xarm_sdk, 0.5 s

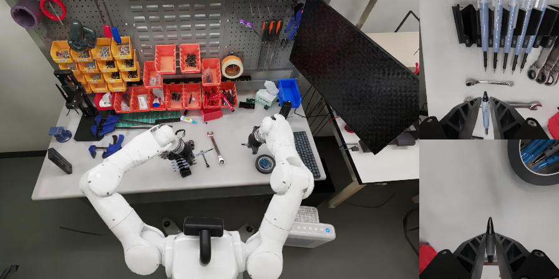R 576 -190 101, 23 25 -94, -97 5 -23, 10. L 490 92 103, 21 -39 -90, 89 46 0, 10. Camera -103 -26 1216, 53 3 -85, 6 -100 0
right.set_servo_cartesian([576.2, -190.4, 100.7, -166.5, 14.6, -89.5])
right.set_gripper_position(105)
left.set_servo_cartesian([489.8, 91.6, 102.8, 179.9, 26.3, 117.7])
left.set_gripper_position(107)

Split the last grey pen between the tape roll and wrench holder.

right.set_servo_cartesian([541.6, -246.5, 80.0, -174.3, 14.3, -112.7])
right.set_gripper_position(0)
left.set_servo_cartesian([453.5, 139.1, 85.7, 179.9, 26.4, 117.7])
left.set_gripper_position(0)
